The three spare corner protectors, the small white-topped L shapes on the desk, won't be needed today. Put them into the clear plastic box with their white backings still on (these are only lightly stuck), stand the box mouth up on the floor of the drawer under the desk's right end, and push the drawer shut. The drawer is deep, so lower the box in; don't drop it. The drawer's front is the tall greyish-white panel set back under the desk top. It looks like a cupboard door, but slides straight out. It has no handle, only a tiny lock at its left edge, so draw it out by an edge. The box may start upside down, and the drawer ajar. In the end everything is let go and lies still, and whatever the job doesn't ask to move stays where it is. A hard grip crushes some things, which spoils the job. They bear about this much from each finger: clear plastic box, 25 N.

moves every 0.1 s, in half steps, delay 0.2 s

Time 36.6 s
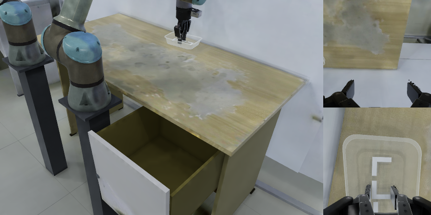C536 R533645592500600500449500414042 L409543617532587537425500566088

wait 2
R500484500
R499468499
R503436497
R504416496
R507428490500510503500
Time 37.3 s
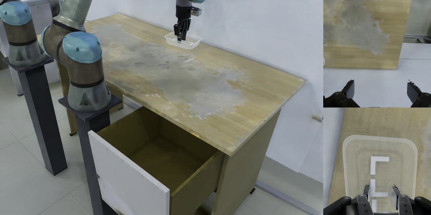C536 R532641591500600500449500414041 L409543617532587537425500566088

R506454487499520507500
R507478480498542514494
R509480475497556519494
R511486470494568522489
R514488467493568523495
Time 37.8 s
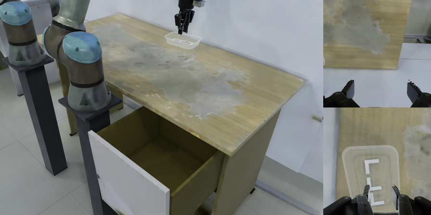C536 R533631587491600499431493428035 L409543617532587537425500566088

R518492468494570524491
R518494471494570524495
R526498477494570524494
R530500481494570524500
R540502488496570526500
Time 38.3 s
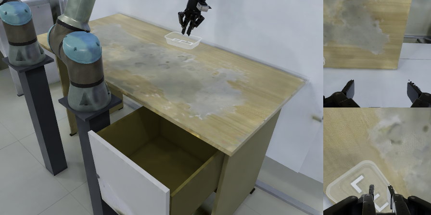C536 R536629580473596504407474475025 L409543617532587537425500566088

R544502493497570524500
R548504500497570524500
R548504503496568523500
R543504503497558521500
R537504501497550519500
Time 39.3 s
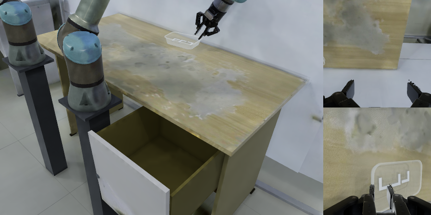C536 R551630578458586529429449549024 L409543617532587537425500566088

hold
hold
R499508504
R495516506
R486532509
R482542511
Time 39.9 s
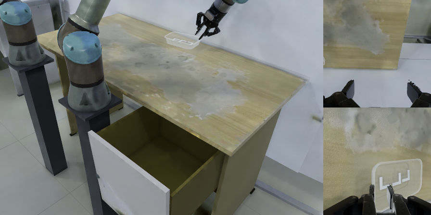C536 R551631579458586529430449549024 L409543617532587537425500566088

R482548511
R484546509
R486536506
R489526506
R495512503
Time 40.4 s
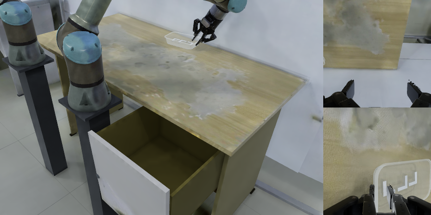C536 R548641581458586529430449549024 L409543617532587537425500566088

R496506502
hold
hold
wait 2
R500500500500502500482
R500500500500502500482
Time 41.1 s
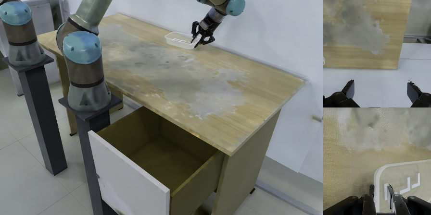C536 R547642581458586529430449549024 L409543617532587537425500566088

R500498500500502500484
hold
R501484499
R501474499
R500452492
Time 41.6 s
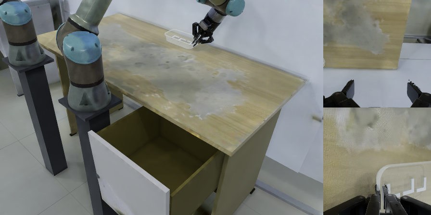C536 R547642581458586529430449550006 L409543617532587537425500566088

R499438483500500497500
R492436464497500495500
R487448448494500492500
R487466454494500492500
R494476468497500495500
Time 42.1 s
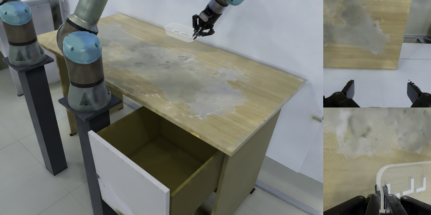C536 R545630576460587528429452551006 L409543617532587537425500566088

R498490487
R500496492
hold
hold
hold
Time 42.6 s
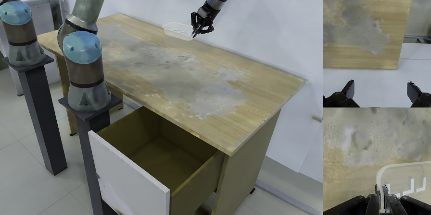C536 R544628572462589527428454551006 L409543617532587537425500566088

hold
R498500485
R495500469
R488500430500502500500
R483498402
R477498370500504500500
R477498361500504500500
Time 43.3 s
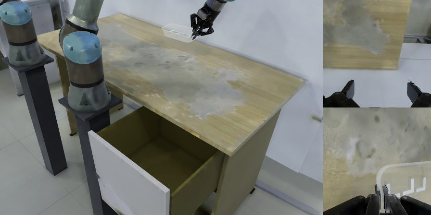C536 R542628560463589527428454552006 L409543617532587537425500566088

R472500354500506500500
R473500356
R473500356500504500500
R475500357
R473502356500504500500
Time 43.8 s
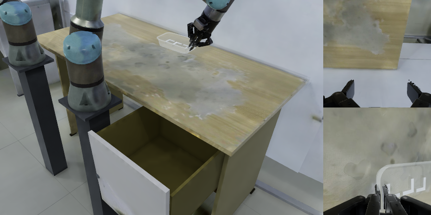C536 R537627528464589528430454554006 L409543617532587537425500566088

R473502356
R473504356500504500500
R473504356500504500500
R473506356
R473508356500504500500
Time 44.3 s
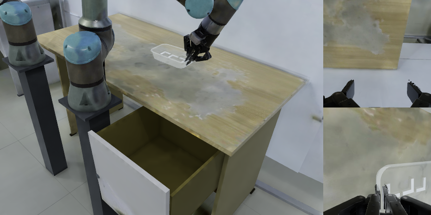C536 R530628494465589529431454556006 L409543617532587537425500566088

R473508356
R473510356500506500500
R473510356
R472510357500504500500
R464508358500504500500
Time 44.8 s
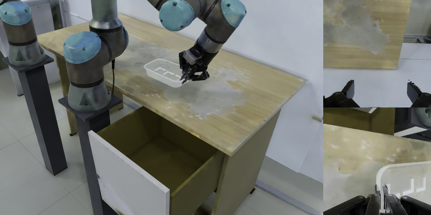C536 R525630461466589530433454559006 L409543617532587537425500566088

R455508361
R439508367
R429508375
R426504399
R430502419
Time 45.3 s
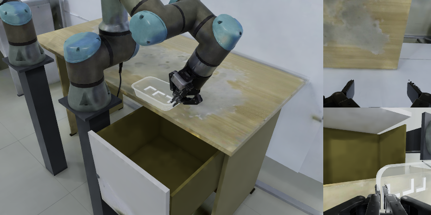C536 R513632429466589531434454560006 L409543617532587537425500566088

R448500451
R464502468
R485500487
R494500495
hold
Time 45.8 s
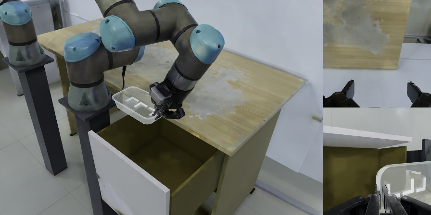C536 R502632417466589531434454560006 L409543617532587537425500566088

hold
R500516500
R500530500
R500570500
R500598500
R499624504
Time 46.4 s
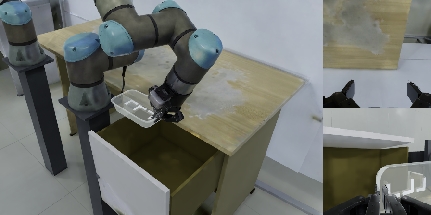C536 R502637417467589531434455560006 L409543617532587537425500566088

R496626507
R494628516
R493628523
R493630529
R492628530
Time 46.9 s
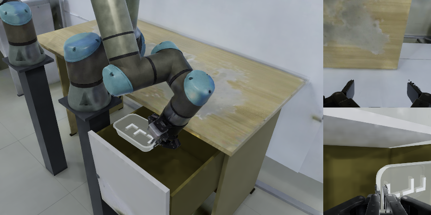C536 R501666419467589531434455560006 L409543617532587537425500566088

R491624525
R493620520
R496618510
R499618507
R501602501
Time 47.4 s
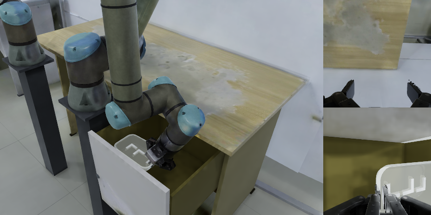C536 R500694424466589531434454560006 L409543617532587537425500566088

R501584501
R500556500
R500540500
R500526500
R500522500
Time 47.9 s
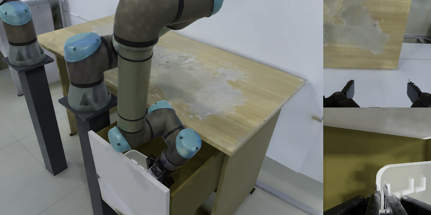C536 R500712424466589531434454560006 L409543617532587537425500566088

R500514500
R500506500
R500502500500502500516
R500502500500502500516
R500502500500502500515
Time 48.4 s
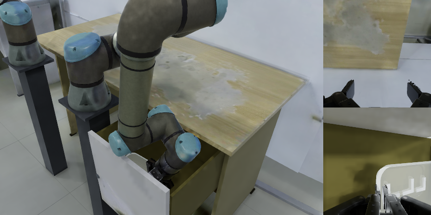C536 R500715424466589531434454560008 L409543617532587537425500566088

hold
hold
hold
R505486497
R508472494
R513446488
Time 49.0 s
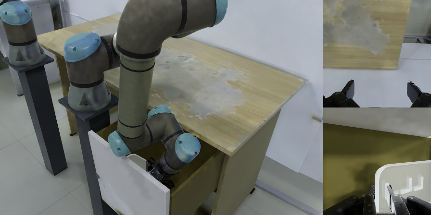C536 R500714424467589531435454561022 L409543617532587537425500566088

R513430488
R509400492
R504380498
R500360500
R501356499
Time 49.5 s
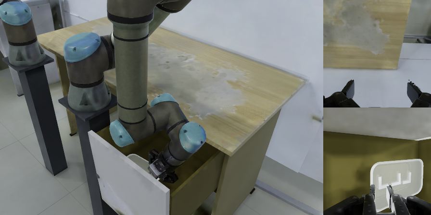C536 R502696422467589531435454561022 L409543617532587537425500566088

R500354500
R500354500
R489368477495500488495
R479382452490502475495
R460404422483504458486
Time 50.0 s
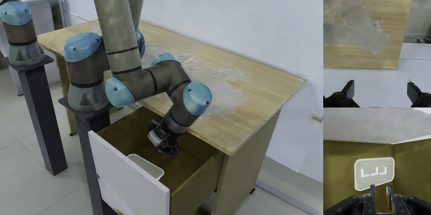C536 R502663421468590531434456561022 L409543617532587537425500566088

R454412408479504452491
R443426393477504445483
R437434390477506445492
R423464391501506450492
R416488393525504458500
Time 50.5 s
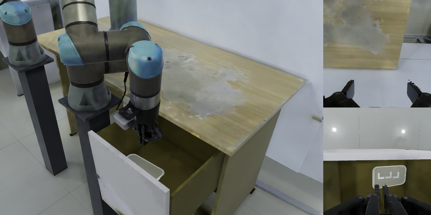C536 R491644399506598516426493567000 L409543617532587537425500566088

R417532404543500458500
R423560415543500458500
R452602449542500459500
R476624473539500465500
R497636497536500468500
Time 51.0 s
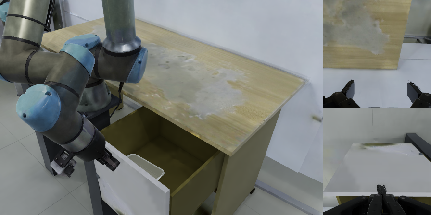C536 R473651378538583541427500568000 L409543617532587537425500566088

R499632501532500470500
R512604513527500473500
R521582524523500477500
R536546538513500488500
R544532547507500495500
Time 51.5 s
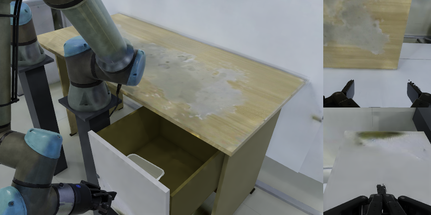C536 R475678380555560559427500568000 L409543617532587537425500566088

R539512543
R530506532
R515500516
R507500507
hold
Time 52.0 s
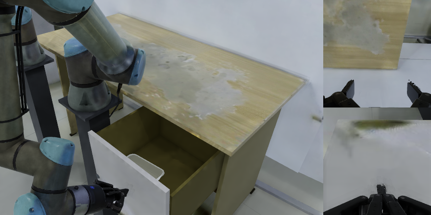C536 R482683388556557560427500568000 L409543617532587537425500566088

hold
R508498509
R517498517
R526498528
R529498531
R544498547
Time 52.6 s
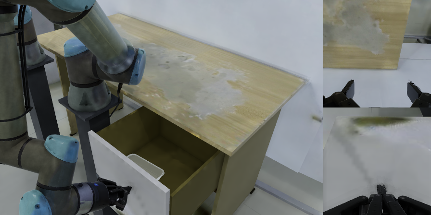C536 R484682390556557560427500568000 L409543617532587537425500566088

R557498562
R575498581
R580498588
R586498593
R586498593
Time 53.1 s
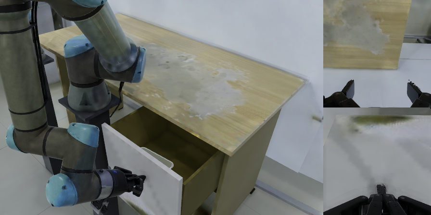C536 R498682405556557560427500568000 L409543617532587537425500566088

R587498594
R586500596
R577500588
R570500578
R557498565
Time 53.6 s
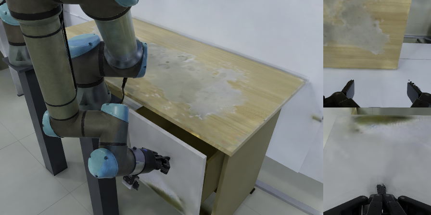C536 R517682425556557560427500568000 L409543617532587537425500566088

R550500558
R541500547
R535500542
R526498531
R520498526
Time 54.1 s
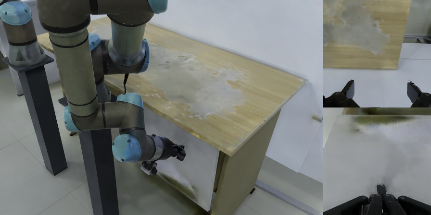C536 R529682437556557560427500568000 L409543617532587537425500566088

R511500515
R505500510
hold
hold
hold
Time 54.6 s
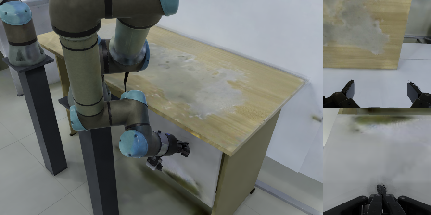C536 R531682441556557560427500568000 L409543617532587537425500566088

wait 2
R502500504
hold
R503500503
R501500501
R503500503
hold
R503500503
R503500503
